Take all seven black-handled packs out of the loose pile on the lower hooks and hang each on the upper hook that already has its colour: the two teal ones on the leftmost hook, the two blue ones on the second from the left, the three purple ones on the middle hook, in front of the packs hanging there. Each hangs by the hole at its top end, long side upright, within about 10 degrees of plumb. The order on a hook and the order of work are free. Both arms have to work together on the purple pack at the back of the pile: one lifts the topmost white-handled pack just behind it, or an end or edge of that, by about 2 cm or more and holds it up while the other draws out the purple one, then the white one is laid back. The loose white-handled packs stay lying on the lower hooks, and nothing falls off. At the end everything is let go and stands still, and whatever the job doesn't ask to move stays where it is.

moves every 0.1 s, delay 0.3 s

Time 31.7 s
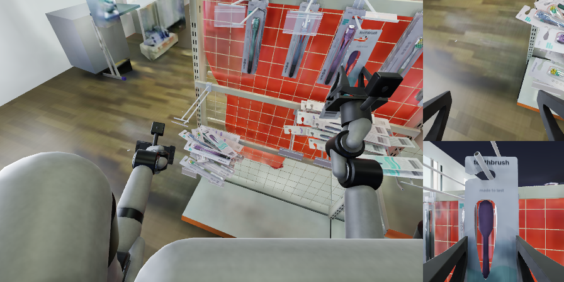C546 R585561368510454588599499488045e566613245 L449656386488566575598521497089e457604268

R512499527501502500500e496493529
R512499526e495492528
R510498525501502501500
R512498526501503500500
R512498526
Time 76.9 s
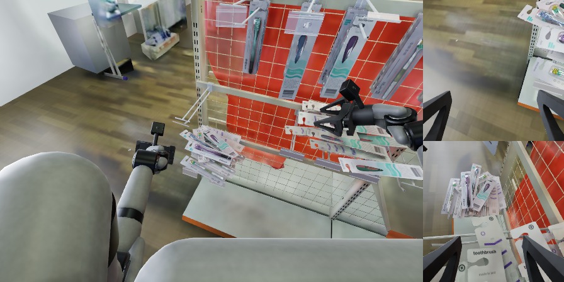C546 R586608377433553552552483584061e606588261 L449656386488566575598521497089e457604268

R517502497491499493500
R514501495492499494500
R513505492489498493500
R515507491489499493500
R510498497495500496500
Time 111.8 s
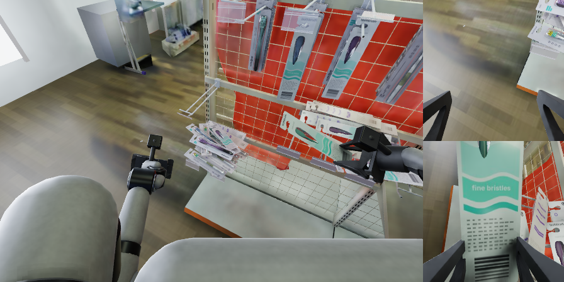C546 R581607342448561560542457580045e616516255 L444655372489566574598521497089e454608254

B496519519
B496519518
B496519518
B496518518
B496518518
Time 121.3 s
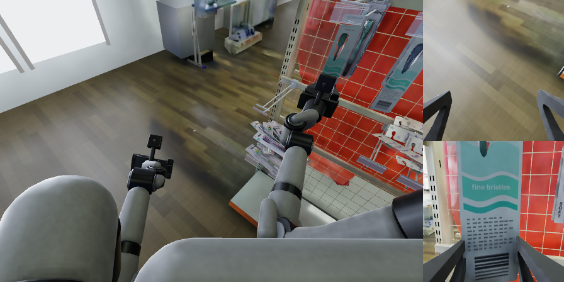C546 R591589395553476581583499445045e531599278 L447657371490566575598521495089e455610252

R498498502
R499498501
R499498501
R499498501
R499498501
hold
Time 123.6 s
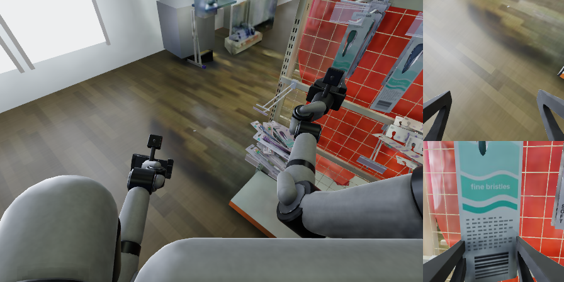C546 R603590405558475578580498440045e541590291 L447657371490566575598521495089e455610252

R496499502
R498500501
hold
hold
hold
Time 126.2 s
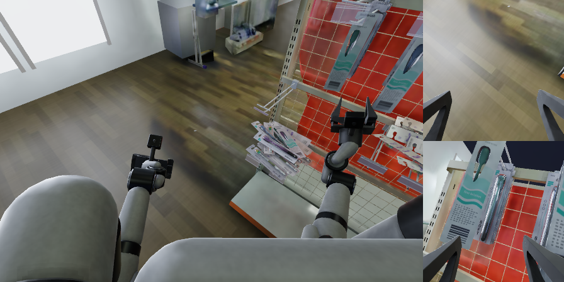C546 R606592377520446582585468458061e552606271 L447657371490566575598521495089e455610252

R517503469497493490500
R515502469496492490500
R518503466495492489500
R511501479497495493500
R511500480496495493500
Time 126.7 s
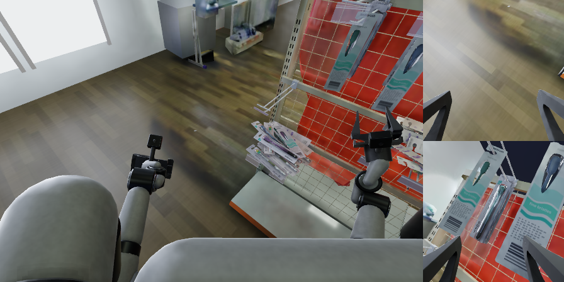C546 R612592364499446584583453470061e563609260 L447657371490566575598521495089e455610252

R513501475494493493500
R519502469492493490500
R512503480495496494500
R510503482494495495500
R515504478491493494500e529486473
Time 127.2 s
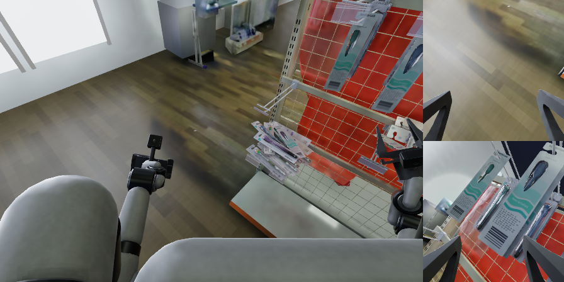C546 R619593352485452587580442482061e574609248 L447657371490566575598521495089e455610252

R520506474489494492500e532483471
R522508474486494493500
R522510475484493494500
R518509482488496495500
R518510485486496496500
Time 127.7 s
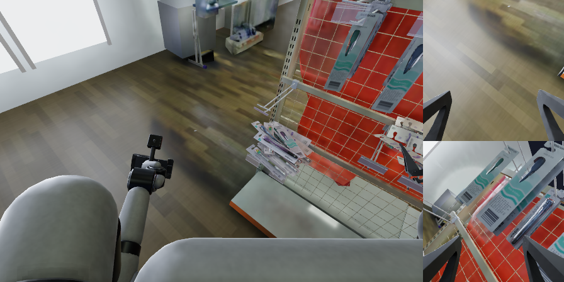C546 R627595340473466590573432497061e587604236 L447657371490566575598521495089e455610252

R520512483483495496500
R526513480479495495500
R523512483479495496500
R520513486479495497500
R520513488480496497500
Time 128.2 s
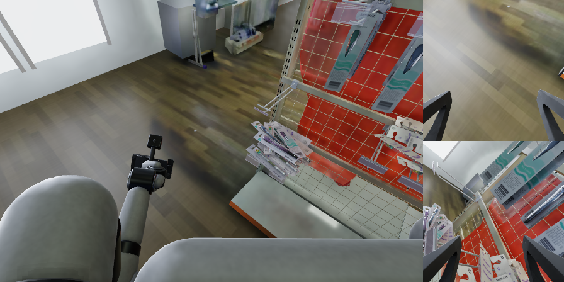C546 R638600329461495592565428524061e598594226 L447657371490566575598521495089e455610252

R518512490480497497500
R517510491480497497500e508489504
R515510492479496498500e508491507
R514510493480497498500
R512509494480497497500
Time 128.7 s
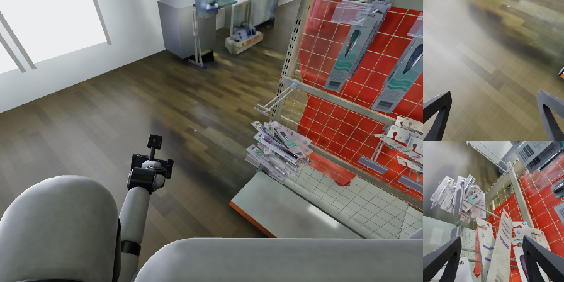C546 R648606322456529585559438552061e606585223 L447657371490566575598521495089e455610252

R511508495479497496500
R510510494478497497500
R510510493479497497500
R508508493479497496500
R506507494481497496500
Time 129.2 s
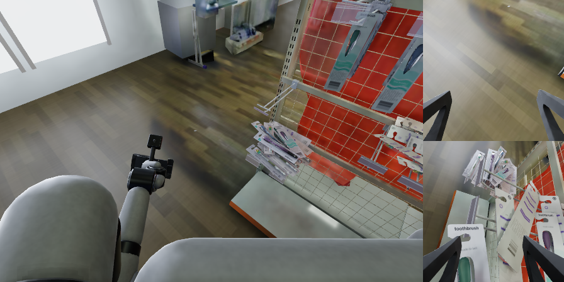C546 R654611319453555569554456572061e611579226 L447657371490566575598521495089e455610252

R504504496488498498500
R504505496487498498500
R503507494483498497500
R502504496486498497500
R501503496486498497500
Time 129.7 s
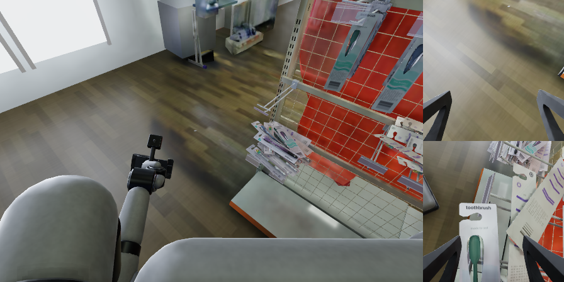C546 R657614317454576546548478585061e616571231 L447657371490566575598521495089e455610252

R500506492482498497500
R500504495487498497500
R499501498495499499500
R499502498
R499502497
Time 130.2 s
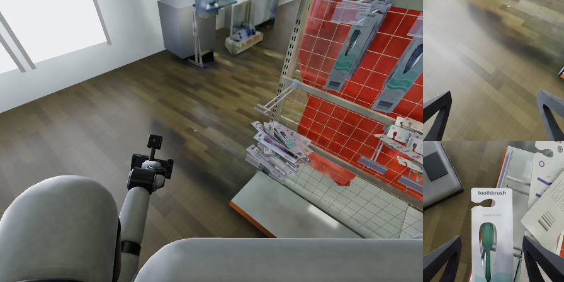C546 R659617314457587524545498589061e619566235 L447657371490566575598521495089e455610252

R500502498
R500501498
hold
hold
hold
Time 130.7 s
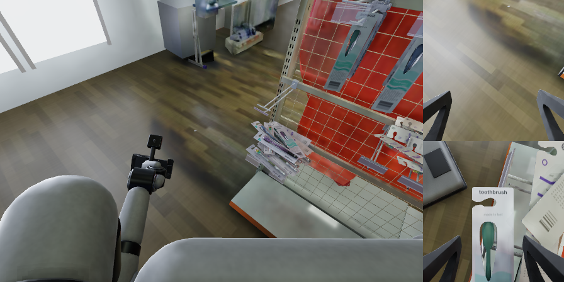C546 R658617314457588521544500590061e619565236 L447657371490566575598521495089e455610252

R507505498499500500496
R512510496
R512507498
R506501505
R502500508
R500502505
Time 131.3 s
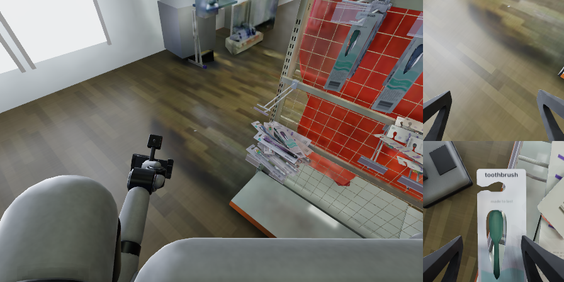C546 R661622310456588517545505589058e620564238 L447657371490566575598521495089e455610252

R500502502
R500502503
R501503503
R501503503
R501501503
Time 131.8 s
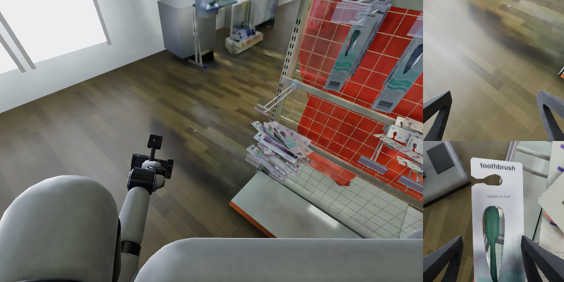C546 R662625311457588518545504589058e620563240 L447657371490566575598521495089e455610252

R500500503
R500498503
R500497502
R500496502
R500497502
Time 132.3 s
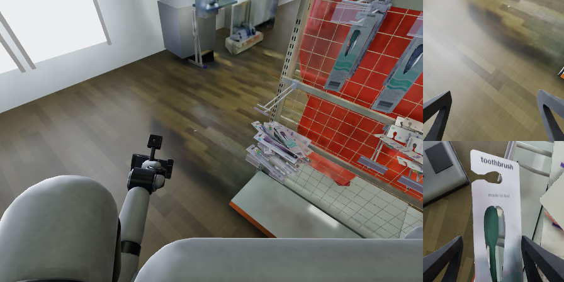C546 R662627311457588518545503589058e620563241 L447657371490566575598521495089e455610252

R500497502
R500497502
R500498502
R501498501
R501498501
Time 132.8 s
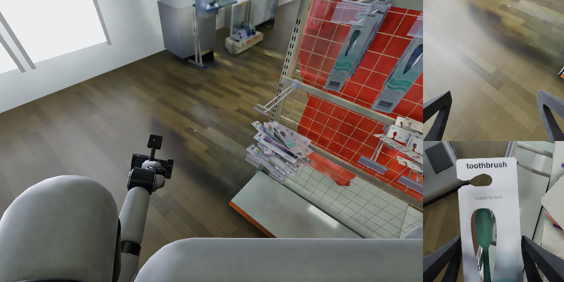C546 R662628311457588518545503589058e620563241 L447657371490566575598521495089e455610252

hold
hold
hold
hold
hold
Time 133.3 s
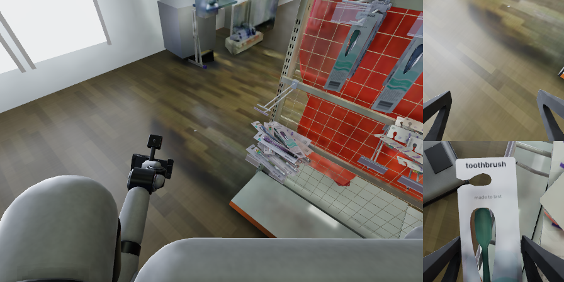C546 R662627311457588519545503589058e620563241 L447657371490566575598521495089e455610252

hold
R500499500500500500483
R500499500500500500483
R500499500500500500491
R500499499500500500495
R500499499500501500495
R500499499499500500495
R500500499499500500505
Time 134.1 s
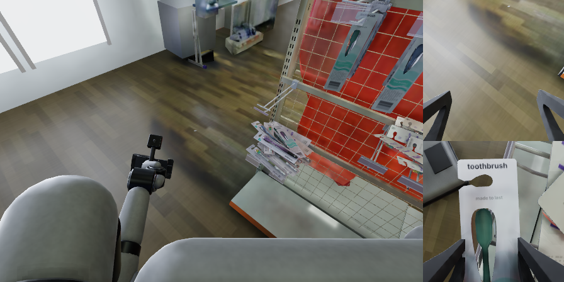C546 R662627312457588519545503589046e620563241 L447657371490566575598521495089e455610252

hold
hold
hold
R499496498501500502500
R498493497502501504500
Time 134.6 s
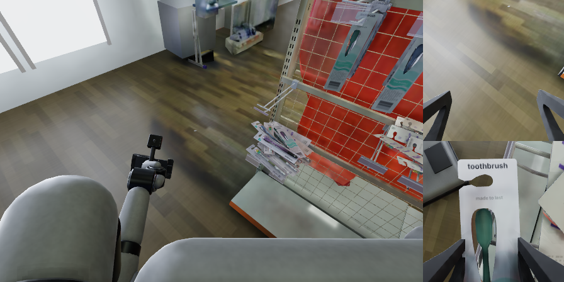C546 R662627312457588519545503589046e620563241 L447657371490566575598521495089e455610252

R498487496501501503500
R498486494
R497486494
R497487493
R499492495
R499499498
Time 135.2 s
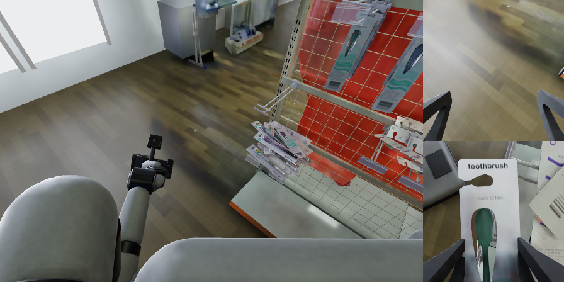C546 R662621311455586522545501589046e620564239 L447657371490566575598521495089e455610252

R499502498
R499501498
R499501498
R499501498
hold
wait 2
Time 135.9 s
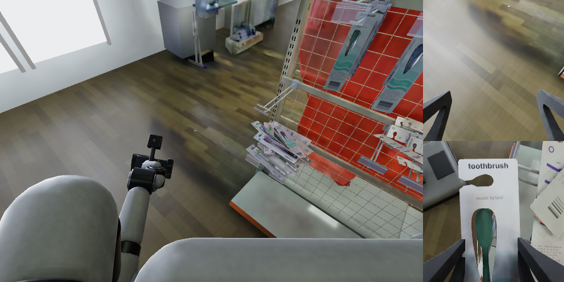C546 R661618310455586521545502589046e619565237 L447657371490566575598521495089e455610252

hold
R498489516504508500500
R497479531507515501500
R494472536510517502500
R491470533510516504500
R487470526512515506500
R484471521513514508500
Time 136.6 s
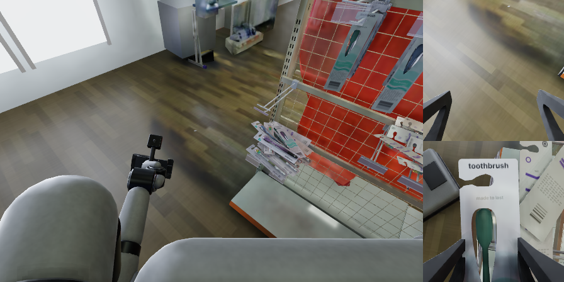C546 R660615315456585528554501584046e619566235 L447657371490566575598521495089e455610252

R481471514514512510500
R478474508514511512500e485524486
R476475503514509513500e481528485
R476474502515508513500
R475473500516507513500
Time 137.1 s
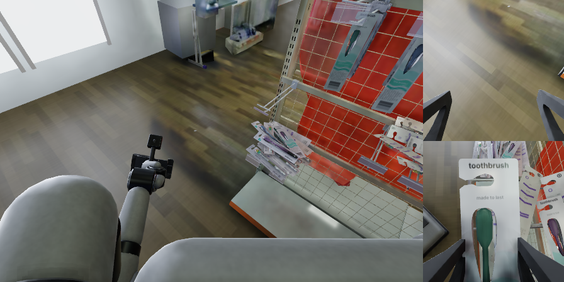C546 R652600328458570557575493565046e615571229 L447657371490566575598521495089e455610252

R474476499516506513500
R473481497516506513500
R473482497516506513500e467532493
R472483498516505513500e464533496
R472483500518506513500
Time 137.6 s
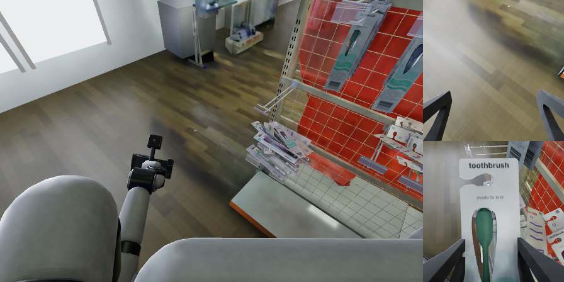C546 R638590328452543577584496554046e604585222 L447657371490566575598521495089e455610252

R469487502518505512500
R469490503518505512500
R470490508518506510500
R470492512518506509500
R472495516518507508500e460519511
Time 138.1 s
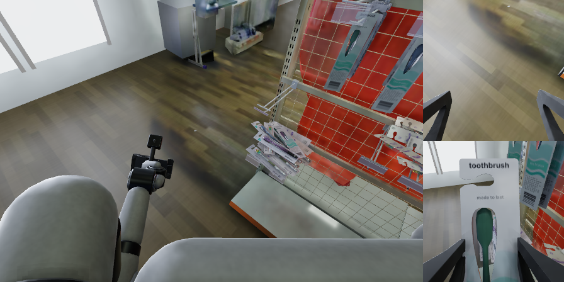C546 R622583328454510588589500546046e587599219 L447657371490566575598521495089e455610252

R475497520518508506500e462517515
R486496515512507503500
R488493518511506501500
R487495524513508501500
R483498526512507503500
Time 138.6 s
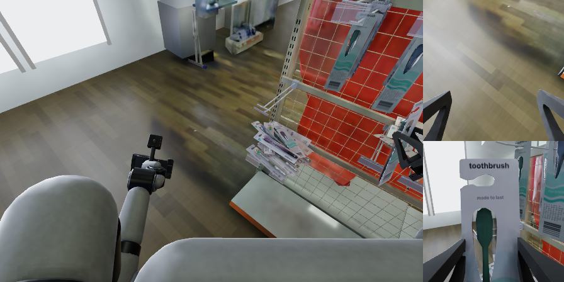C546 R608583335463480591592501538046e569609222 L447657371490566575598521495089e455610252

R492499525510509501500
R492499529511510500500
R488499534511509500500
R494497521507506500500
R496495521506507500500
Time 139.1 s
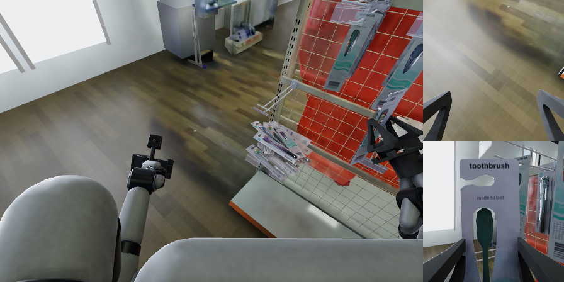C546 R599583348475461589597495526046e560613231 L447657371490566575598521495089e455610252

R495495528507510500500
R489497536508509501500
R495493523507507500500
R496492524504508500500
R494492530504511500500
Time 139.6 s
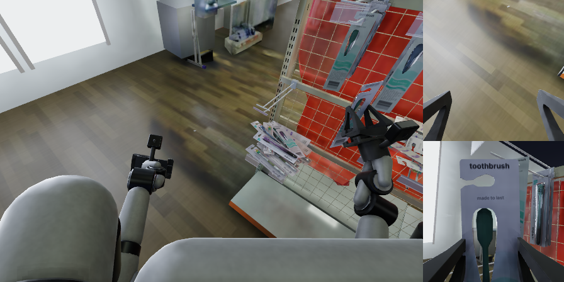C546 R594584362486451586599493512046e555613244 L447657371490566575598521495089e455610252

R490490536504511501500
R494487523504508501500
R496485522502509502500
R494485527500513503500
R491486528500512503500
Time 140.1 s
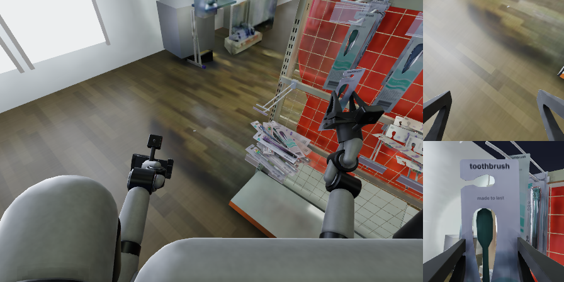C546 R591582377499446584600492495046e550611259 L447657371490566575598521495089e455610252

R491475525498513505500
R493474522495516507500
R491468516494516509500
R493467511493515510500e478486513
R500467504496509506500e492492509
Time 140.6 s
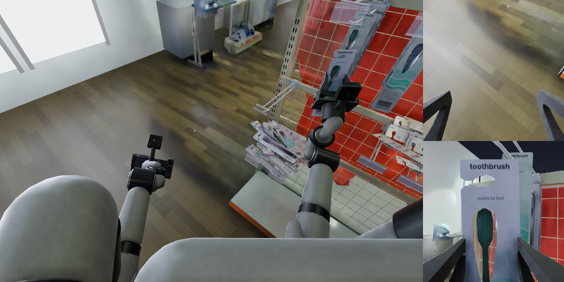C546 R589576388518449584597495476046e543606270 L447657371490566575598521495089e455610252

R505472500499503501500
R508480499
R503486502
R502493502
R501493500
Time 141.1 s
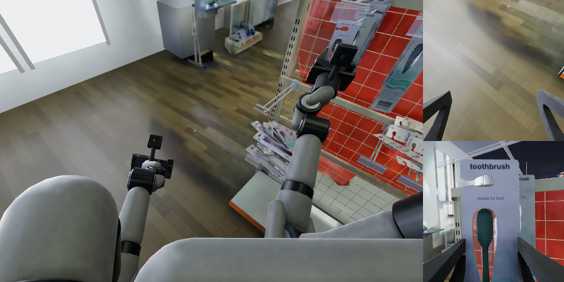C546 R586561393539459583591503458046e535601276 L447657371490566575598521495089e455610252

R501496499
R501497500
R501498500
R501498500
R500498500
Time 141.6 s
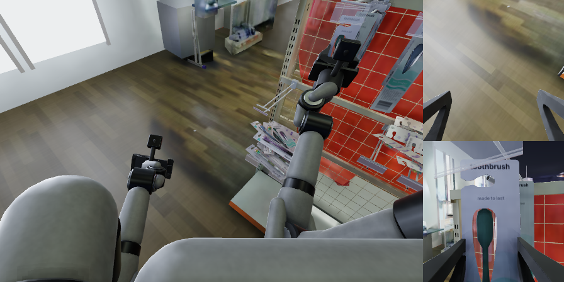C546 R587560393539460583591502458046e535601277 L447657371490566575598521495089e455610252

R500498500
R500498500
R500498500
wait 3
R501496502501500499500
R502494504502500498500
R502495506
R501498507
R504500506
R504501505
R503500503
R503501503
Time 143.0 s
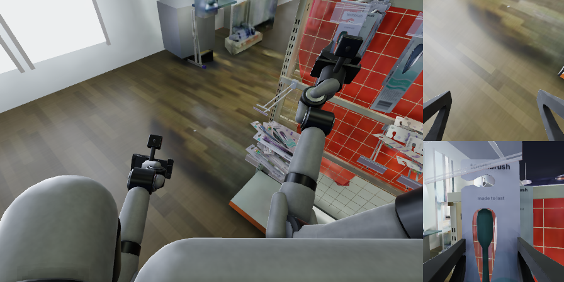C546 R589558395539458582590501457046e536600279 L447657371490566575598521495089e455610252

R504501503
R504502502
hold
hold
hold
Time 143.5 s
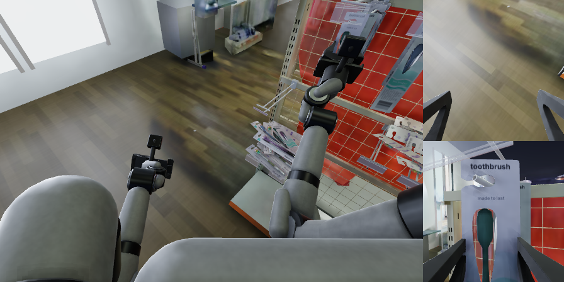C546 R592559396539458582590501457046e537599281 L447657371490566575598521495089e455610252

hold
hold
hold
hold
R504501502500502500500
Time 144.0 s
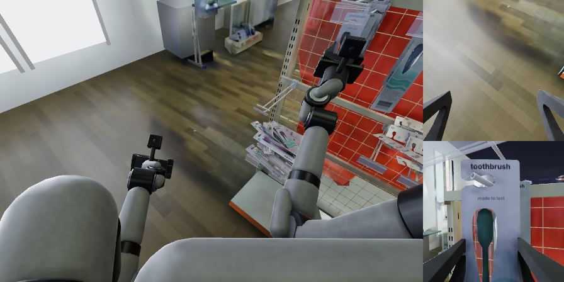C546 R592559397539458582590501457046e538599281 L447657371490566575598521495089e455610252

R509503504500504500500
R511502506500504499500
R510499506501503499500
R508498505
R506498504500502500500
R506498503
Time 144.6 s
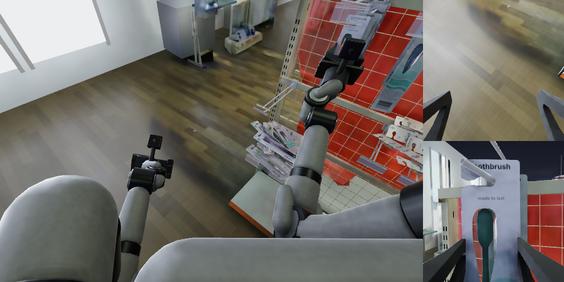C546 R595561399541458581589501455046e539597283 L447657371490566575598521495089e455610252

R507499503500502500500
R507499503501503500500
R505499503e496493506
R502499501e495495504
hold
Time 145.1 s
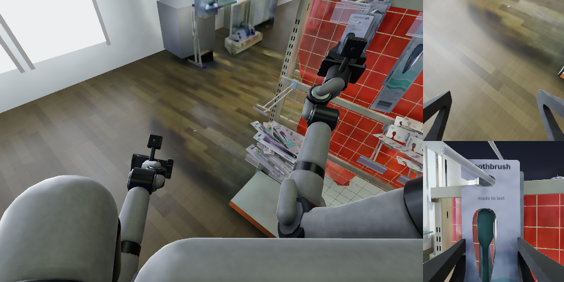C546 R598561401543457579588501452046e541596286 L447657371490566575598521495089e455610252

hold
hold
hold
hold
hold
hold
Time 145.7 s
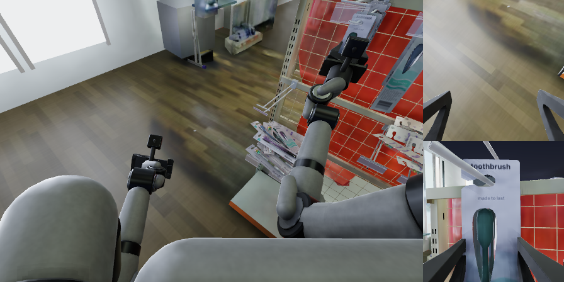C546 R599561401544457578587501451046e541594287 L447657371490566575598521495089e455610252

R500499500499500500517 L500496499505504500460
R500499500499500500517 L500492498509509500460
R492502488500500500511 L498493494509511500460
R484509477 L497493493509510501467
R487512481 L499494496506507501482
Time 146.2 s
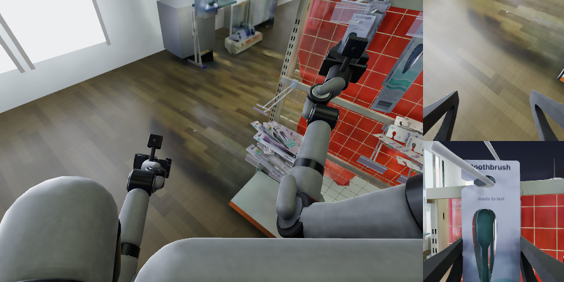C546 R599561401544457578587501451051e541594287 L447656372491563577598521494074e455610252

R499517489498496494500 L500493495506507501495
R504513493499492486500 L501489495509510501500
R505512490500490482500 L500488492510512501500
R502518491498489484500 L501490490509512502500
R499521491497488485500 L502489490509511502500
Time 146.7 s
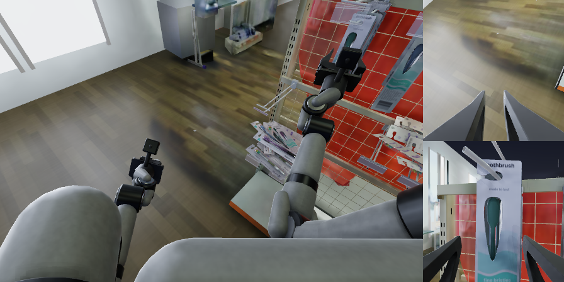C546 R594564394539454580589496454061e538600280 L447651370505549587595524481019e449609243

R498519489496488485500 L502489490509511502500
R496519488495487485500 L502489489510511503500
R495519487495486486500 L503490488510511504500
R494518486494486486500 L504492487508511505500
R493519486493487486500 L504490487508511505500
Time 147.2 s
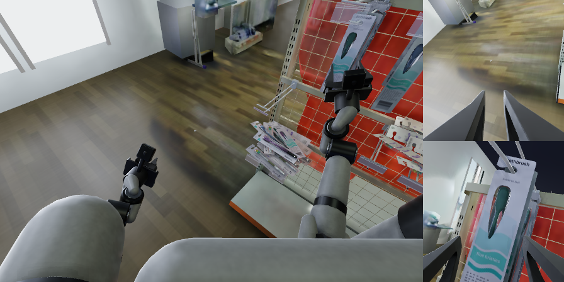C546 R594570390512450586591472471061e550605273 L449645367521534592590531468019e444607237

R493519485493487487500 L504489488509511506500
R492516484493487487500 L504491487509511506500
R491514484492487487500e529499480 L506491487509510507500
R490513484491487487500e529498480 L506490487509510507500
R489514485490487487500 L507490487509510507500
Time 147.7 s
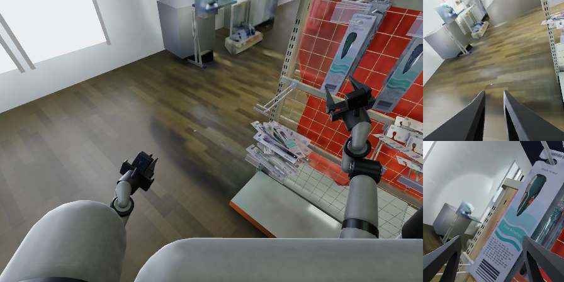C546 R590582383477463590585447500061e564609262 L452637361539516591579545458019e440604233

R489514486490487488500 L506491488509509508500
R491514485490487489500 L509490488509509509500
R491514485490488488500 L509490488510508509500
R490513486489488488500 L508489489510507509500
R489512486488488488500 L509491489509507509500
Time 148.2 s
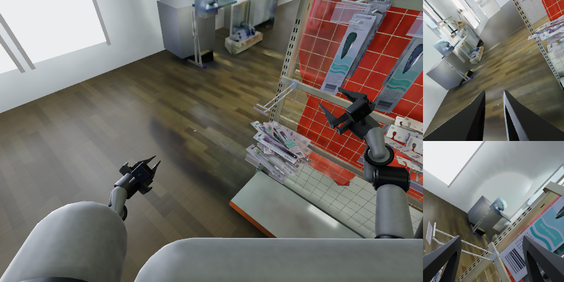C546 R584589376451485586568432527061e575608254 L457631354553506584565562455019e437602233

R490510486488489488500 L510489490510507509500
R490510486489489488500 L512489490510507510500
R489511486488489488500 L513489490510507510500
R489511486488490488500 L514487491511507510500
R489509485488490488500 L515489491510506510500
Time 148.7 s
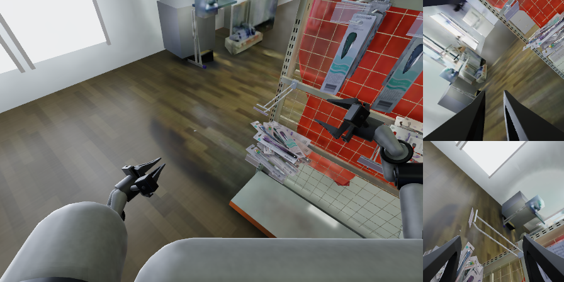C546 R578596369434513574545428553061e585604249 L463627349564502577547578459019e436602233

R489510485488490488500 L514488492510506511500
R488510485488490488500 L516488492510505511500
R488510485487490487500 L516489493510505511500
R487511485487490487500 L517490492510505510500
R488510485488490486500 L516490493509504511500
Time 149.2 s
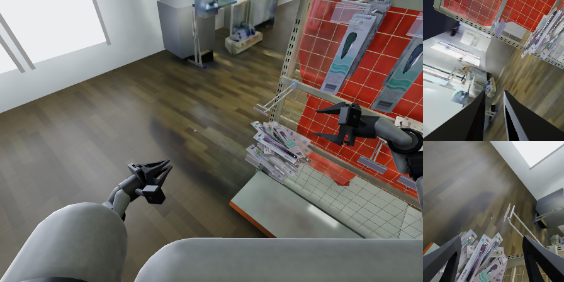C546 R574602362429542557519434573061e594599247 L470623344572503569526592470019e436602232

R489510485489491486500 L516490494509503510500
R490509487491492488500e520479503 L514491496508502509500
R492507490493494491500e520478503 L510493497506501507500
R495505491494496492500 L508493498505501505500
R495503493496497494500 L506495499504501504500
